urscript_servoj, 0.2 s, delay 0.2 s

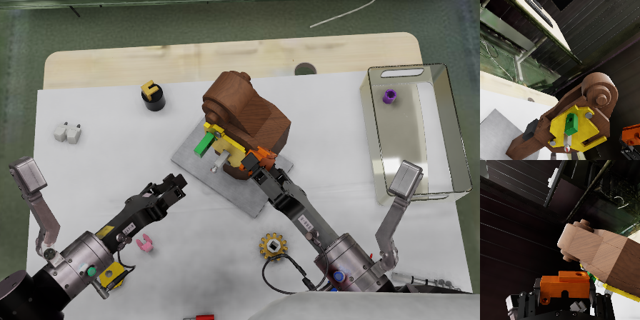R joints 34 47 -100 -124 93 -55 -13, 324 29 311, 80 60 -2, 25 -36 -90, 60. L joints 16 76 42 -117 -99 -17 -18, 328 158 224, 70 -67 -25, -28 -57 77, 20. Camera 112 64 964, 32 -1 -95, -3 -100 0
servoj([0.5847, 0.8144, -1.7440, -2.1699, 1.6190, -0.9627, -0.2268]) # right
rq_move(39) # right
servoj([0.2754, 1.3180, 0.7334, -2.0343, -1.7244, -0.3040, -0.3204]) # left
rq_move(181) # left

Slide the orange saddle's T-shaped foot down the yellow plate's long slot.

servoj([0.4562, 0.7529, -1.6064, -2.1139, 1.8868, -0.8949, 0.0096]) # right
rq_move(186) # right
rq_move(179) # left
